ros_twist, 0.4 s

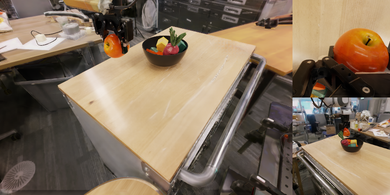R 726 96 79, 0 2 -100, 100 9 0, 75. Camera 352 387 299, 46 -54 -70, -78 -63 -3

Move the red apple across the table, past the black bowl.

twist: {linear: {x: -0.046, y: 0.035, z: -0.068}, angular: {x: 0.00, y: 0.01, z: 0.01}}
gripper: {position: 0.034}
